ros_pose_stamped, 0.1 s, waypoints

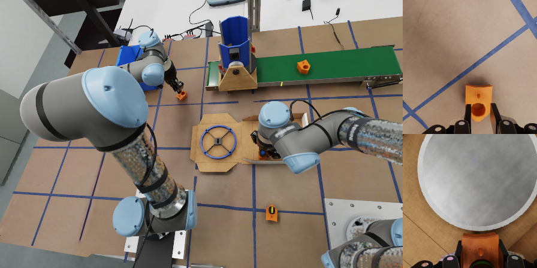R 290 -52 39, 0 0 -100, -68 -73 0, 39. L 594 358 73, 0 0 -100, 59 81 0, 25. Camera -2 2 859, 40 24 -89, 9 -97 -22
right_pose: {position: {x: 0.2896, y: -0.0525, z: 0.0393}, orientation: {x: -0.930, y: 0.366, z: 0.000, w: 0.001}}
right_gripper: {position: 0.0388}
left_pose: {position: {x: 0.5938, y: 0.3577, z: 0.0730}, orientation: {x: -0.310, y: -0.951, z: 0.001, w: 0.002}}
left_gripper: {position: 0.0246}

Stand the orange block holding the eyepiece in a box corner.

right_pose: {position: {x: 0.2918, y: -0.0543, z: 0.0333}, orientation: {x: -0.930, y: 0.367, z: -0.002, w: 0.000}}
right_gripper: {position: 0.0000}
left_pose: {position: {x: 0.5937, y: 0.3579, z: 0.0730}, orientation: {x: -0.311, y: -0.950, z: 0.000, w: 0.003}}
left_gripper: {position: 0.0238}
